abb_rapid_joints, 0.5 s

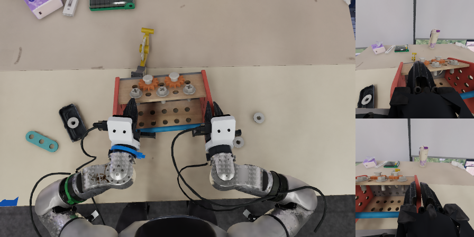R joints -36 -55 28 -53 83 30 -76, 309 -97 196, 98 8 -20, 8 -100 0, 10. L joints -35 47 -23 -52 -81 35 74, 315 89 207, 98 -10 -16, -10 -99 3, 0. Camera 103 -6 847, 26 -1 -97, -2 -100 1
T_ROB_R: MoveAbsJ [-35.7,-55.1,28.5,-52.7,83.2,29.8,-76.4], vmax, fine, tool0;
T_ROB_R: g_MoveTo 10.1;
T_ROB_L: MoveAbsJ [-34.6,46.8,-23.2,-51.8,-81.2,34.7,74.1], vmax, fine, tool0;
T_ROB_L: g_MoveTo 0.0;

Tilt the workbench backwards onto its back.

T_ROB_R: MoveAbsJ [-34.3,-55.4,28.6,-53.2,81.4,29.4,-75.8], vmax, fine, tool0;
T_ROB_R: g_MoveTo 0.0;
T_ROB_L: MoveAbsJ [-34.7,46.5,-23.3,-51.8,-81.0,34.7,74.5], vmax, fine, tool0;
T_ROB_L: g_MoveTo 30.0;
